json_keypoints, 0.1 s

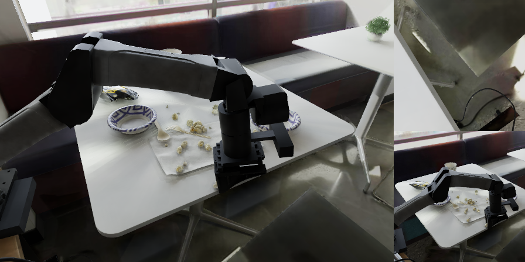R 486 -99 17, 14 -5 -99, -33 -94 0, 40. Camera 318 -465 443, 24 78 -58, 95 -31 -2
{"arm": {"points": [468.9, -93.2, 135.7, 495.8, -70.9, 17.1, 475.8, -127.4, 17.0]}}

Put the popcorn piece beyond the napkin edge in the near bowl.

{"arm": {"points": [466.8, -92.4, 132.3, 491.7, -69.1, 13.4, 471.8, -125.3, 13.2]}}
